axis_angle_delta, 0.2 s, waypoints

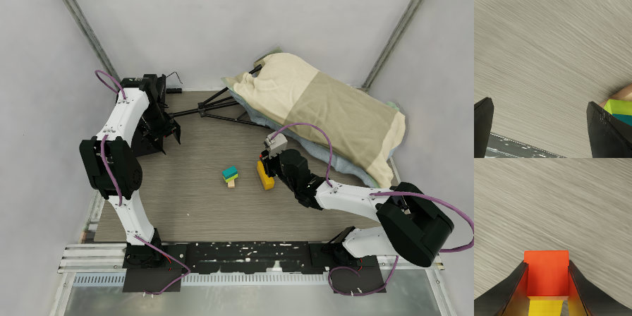R 311 -67 111, 82 46 -35, 50 -87 2, 25. L 348 266 144, -1 0 -100, 63 -77 0, 62. Camera -111 12 854, 49 2 -87, -1 -100 -3

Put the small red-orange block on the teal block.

right position: -1.1 2.6 1.6; rotation: 0.40 -0.13 -0.91 2.5; gripper: 1.3
left rotation: -0.30 -0.68 0.66 0.1; gripper: 6.2
